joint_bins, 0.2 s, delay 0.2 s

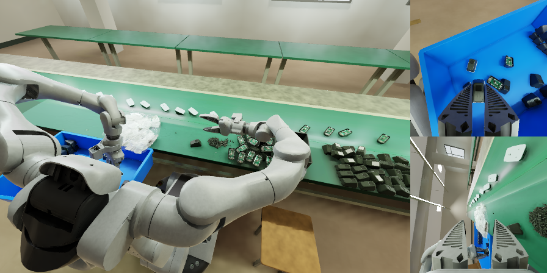R joints 3 -54 -109 -64 139 -60 37, 579 -60 158, 18 95 -25, 1 -25 -97, 86. L joints -50 59 160 -124 20 -60 -56, 208 330 -2, -33 18 -93, 37 93 5, 34. Camera -82 -273 751, 67 21 -71, 30 -95 1

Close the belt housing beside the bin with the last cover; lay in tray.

128 128 128 128 128 128 128 185 143 128 123 132 139 124 133 49
